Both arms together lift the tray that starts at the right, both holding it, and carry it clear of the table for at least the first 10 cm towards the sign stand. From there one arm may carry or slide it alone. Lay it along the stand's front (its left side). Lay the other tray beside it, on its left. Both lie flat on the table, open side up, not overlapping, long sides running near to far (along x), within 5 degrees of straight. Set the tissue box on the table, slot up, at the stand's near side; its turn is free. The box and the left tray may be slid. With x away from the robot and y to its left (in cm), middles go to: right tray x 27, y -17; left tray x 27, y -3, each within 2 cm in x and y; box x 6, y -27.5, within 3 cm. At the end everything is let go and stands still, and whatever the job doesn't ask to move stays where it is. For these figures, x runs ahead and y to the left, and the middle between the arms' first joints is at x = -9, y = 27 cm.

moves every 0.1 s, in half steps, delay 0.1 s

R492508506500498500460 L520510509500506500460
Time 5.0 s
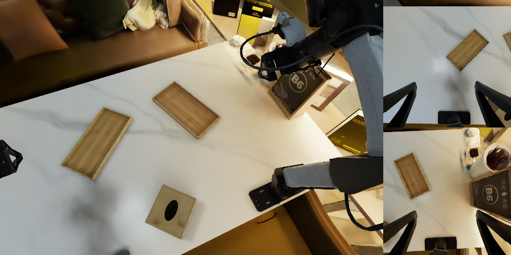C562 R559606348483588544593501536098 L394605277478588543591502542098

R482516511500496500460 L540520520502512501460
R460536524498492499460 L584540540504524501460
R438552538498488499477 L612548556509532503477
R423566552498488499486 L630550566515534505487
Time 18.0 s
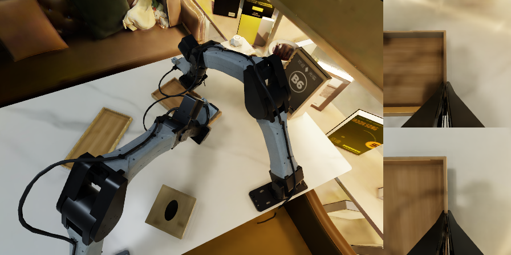C562 R499670383475594521572504570005 L513666332544580540571497429005

R595448501510522501496 L556472496510522501496
R595454507513524500496 L558480503511522499496
R598464511513524500496 L559488506511524499496
R599468509511524499496 L559492506511524499496
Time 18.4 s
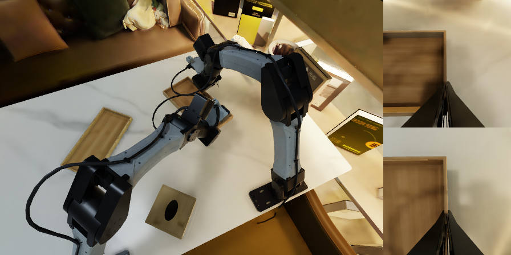C562 R513667381477595524579504561005 L522663329548580535562497422005

R568466511511518499496 L543492511511516499496
R568464511511518499496 L542490513511516499496
R577466510511520499496 L545492509510518501496
R596468504511524499496 L559492506509522499496
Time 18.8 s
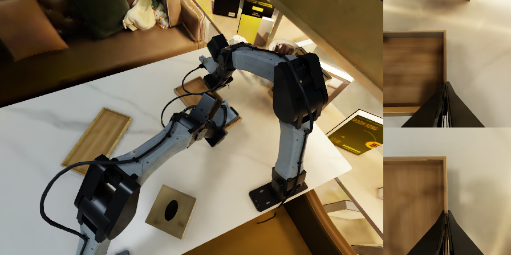C562 R524667381480595526584503554005 L528663328551580531555497417005

R601472501511524499496 L562498505509524499496
R599476502511526499496 L557502505509526499496
R592480502511524498496 L552506508509524499496
R564478505511518498496 L537504511509518499496
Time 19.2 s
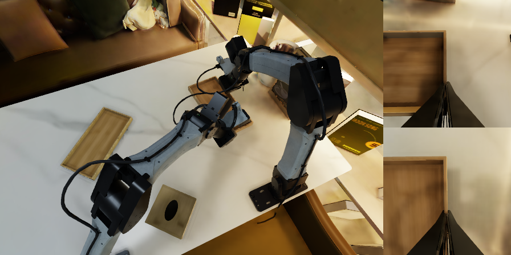C562 R539668380483594528590503543005 L537664326555580524544497410005

R540494507511510498496 L526520511507510498496
R522506510511506499496 L516532514507504498496
R518514510511504498496 L518540515507504498496
R514504513511502498496 L516530516508502496496
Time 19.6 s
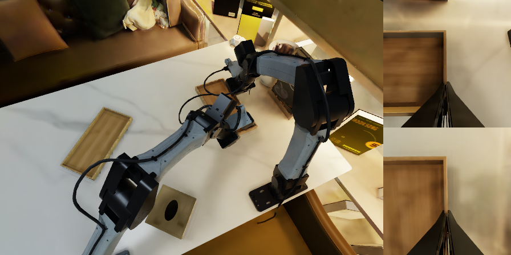C562 R544671378484594528592504539005 L539667325555581521541497409005

R509502516511500498496 L512530519510500495496
R507504517511500498496 L510532520508500494496
R505508517510500497496 L511536518508498496496
R503510516510498497496 L511534518508498496496
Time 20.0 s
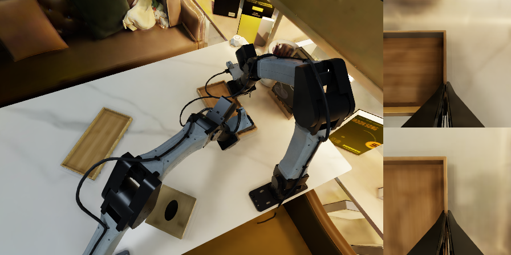C562 R545673378484594530592504538005 L539670325555581522539498408005

R503512516510498497496 L511536518508498496496
R504516514508498496496 L511538518506498496496
R503518516508498496496 L511538518506498496496
R503514516508498496496 L509534518506498496496
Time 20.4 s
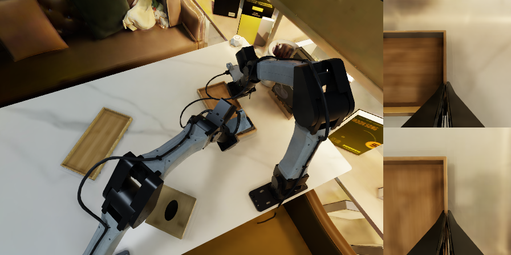C562 R545676379484594531592503538005 L539672325555580522539498408005

R504508514508500496496 L507528517506498496496
R504502514508500496496 L507522515506498496496
R504500514508500496496 L507520515506498496496
R504500514508498496496 L507520517506498496496
